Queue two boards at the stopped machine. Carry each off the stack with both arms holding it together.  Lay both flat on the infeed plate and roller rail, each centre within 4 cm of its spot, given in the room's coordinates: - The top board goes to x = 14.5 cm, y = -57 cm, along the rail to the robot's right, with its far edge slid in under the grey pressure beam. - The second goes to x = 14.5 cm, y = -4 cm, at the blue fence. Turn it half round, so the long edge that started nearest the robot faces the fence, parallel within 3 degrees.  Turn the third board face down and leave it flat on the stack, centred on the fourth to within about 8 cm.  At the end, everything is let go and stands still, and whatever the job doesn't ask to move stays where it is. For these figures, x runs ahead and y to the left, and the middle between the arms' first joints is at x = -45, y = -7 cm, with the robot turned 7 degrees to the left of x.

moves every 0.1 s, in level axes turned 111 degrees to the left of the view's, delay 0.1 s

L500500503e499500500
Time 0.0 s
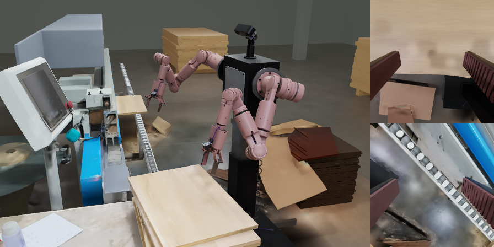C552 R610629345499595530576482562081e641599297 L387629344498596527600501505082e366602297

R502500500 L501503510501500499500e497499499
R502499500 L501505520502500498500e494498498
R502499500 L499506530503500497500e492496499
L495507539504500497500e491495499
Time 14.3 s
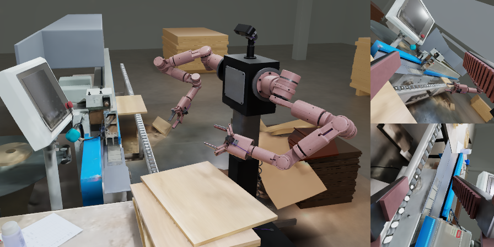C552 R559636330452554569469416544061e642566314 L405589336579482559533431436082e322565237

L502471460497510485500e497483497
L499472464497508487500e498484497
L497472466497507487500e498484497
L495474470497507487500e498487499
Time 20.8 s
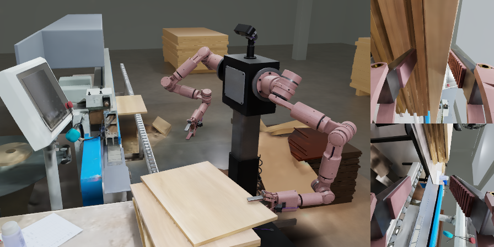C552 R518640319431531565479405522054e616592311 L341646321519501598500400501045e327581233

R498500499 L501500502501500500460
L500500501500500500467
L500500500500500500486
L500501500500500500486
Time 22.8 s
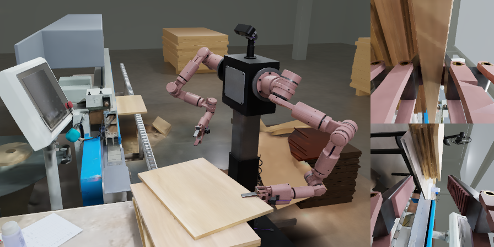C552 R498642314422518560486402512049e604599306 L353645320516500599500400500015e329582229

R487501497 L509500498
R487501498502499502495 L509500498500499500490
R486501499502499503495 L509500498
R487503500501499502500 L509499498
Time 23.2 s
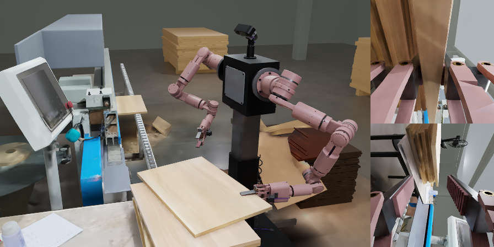C552 R493642313420515559488401509046e601601304 L356645320515500599500400500015e330583227

R486502500502498502500 L509500498
R486502499502498502500 L510500498
R486502499502499502500 L510500498500499499490
R486502500502499502500 L509500498
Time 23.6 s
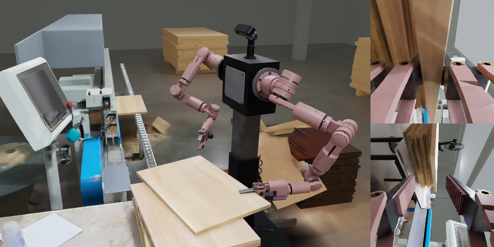C552 R487643313419511557491401506045e597602302 L360645319515500599500400500015e331584226

R487501499 L508499498
R490502502501499502500 L508500498
R491502504 L507501499
R492502505501500501500 L506501499500499500490
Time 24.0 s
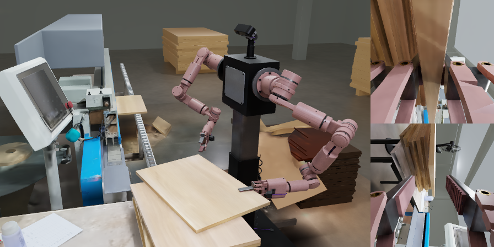C552 R482644313418508556493400504045e594603300 L364645318514500599500400500015e332585224

R493501504501500502500 L506501499
R493502504 L506501499
R494502503501500501500 L505501499
R495501503e499504495 L504501499
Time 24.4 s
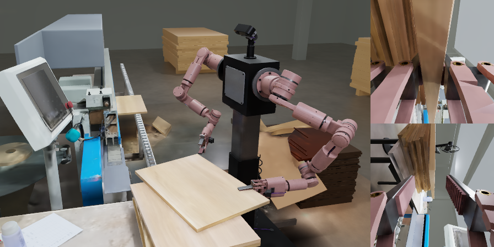C552 R479645315417505556495400503045e592604299 L366645317513500599500400500015e333586223

R495501502 L504501499
R496501503500500501500 L504501499
R497501503 L504501499
R496501502501500501500 L504501499
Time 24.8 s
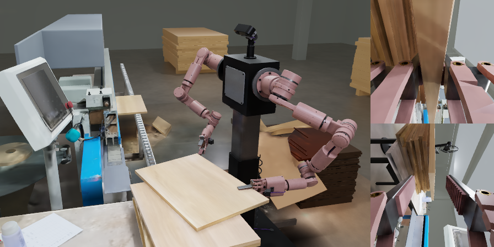C552 R477646316417504556496400502045e591605297 L367645317513500599500400500015e333586223

R496501501 L503501499
R497501501 L503501499
R498500502 L503501499
R498500501 L502501500
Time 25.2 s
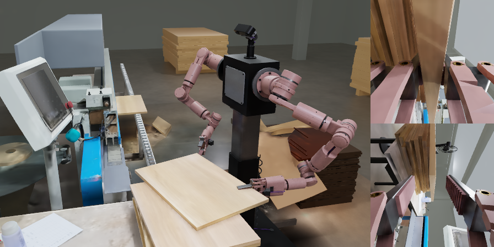C552 R476646317417503556497400501045e590605297 L368645317513499599500400499015e334587222

R498500501500500501500 L502501500
R498501501 L502501499
R498501501 L502501499500499500490
R498500501501500501500 L503501500
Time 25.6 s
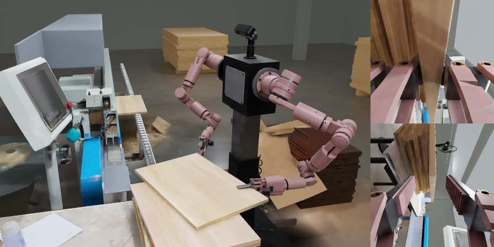C552 R475646317417502556498400501045e589605296 L369645317513499599500400499015e334587222

R498500501 L503501500
R498501501 L502501499
R497501501 L502501499
R497500501 L502501499
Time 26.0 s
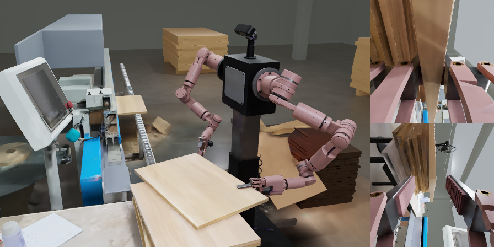C552 R474646318417501556499400500045e588606295 L369645317512499599500400499015e335587221

R498500501 L502501499
L502501500
hold
hold
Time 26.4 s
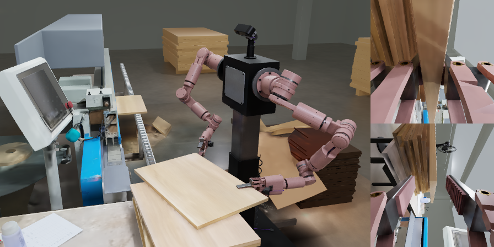C552 R473647318417501556499400500045e587606295 L370645316512499599500400499015e335588221

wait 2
R495500504
R490500508500499501500
R489500509
R489500508
R489499509
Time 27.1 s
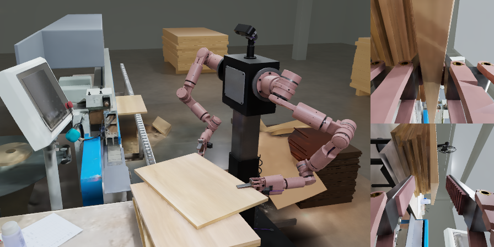C552 R470647321417501555499400501045e585605295 L370645316512499599500400499015e335588221

R490499508500499500500
R490500508
R490500509
R489500509500499500500
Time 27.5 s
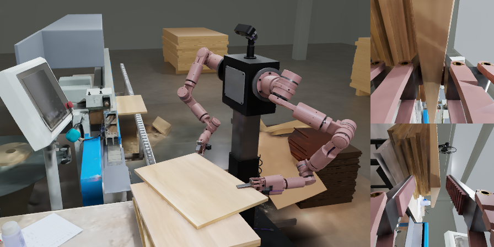C552 R465647325416501555499400501045e582604295 L370645316512499599500400499015e335588221

R489499509
R489499509
R490499507501499500500
R490499507
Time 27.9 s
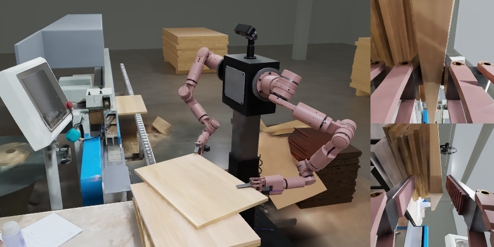C552 R461647328416501554499400500045e578603294 L370645316512499599500400499015e335588221

R490500509
R489500509500499500500
R489499509
R489499509
